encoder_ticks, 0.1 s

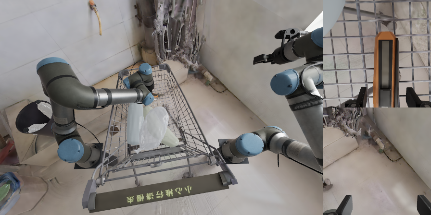R joints -74 -54 -112 -78 82 16, 372 -544 842, 49 -1 -87, -3 -100 0, 87. L joints 35 -61 105 -134 -91 -147, 450 68 431, 1 0 -100, 100 4 1, 57. Camera -149 -21 1429, 44 0 -90, -3 -100 -2
1211,1438,774,1165,2986,2232,87,2450,1354,3237,521,1010,373,57

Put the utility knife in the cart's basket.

1211,1438,774,1165,2986,2232,87,2450,1338,3231,544,1010,373,57
